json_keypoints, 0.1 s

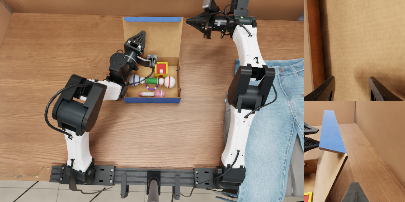R 567 -120 210, 21 96 -18, 98 -22 -2, 0. L 512 59 187, 92 -40 4, 8 9 -99, 35. Camera -8 6 910, 33 1 -94, 3 -100 0
{"right": {"points": [541.8, -235.7, 231.9, 557.4, -118.2, 210.1, 576.9, -122.6, 209.7]}, "left": {"points": [401.7, 106.5, 182.5, 513.8, 60.9, 159.5, 509.6, 56.2, 214.1]}}

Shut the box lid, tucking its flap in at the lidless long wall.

{"right": {"points": [541.8, -235.7, 232.0, 557.2, -118.2, 210.3, 576.8, -122.6, 209.9]}, "left": {"points": [367.9, 113.4, 213.4, 480.6, 66.5, 202.1, 474.2, 65.5, 251.2]}}
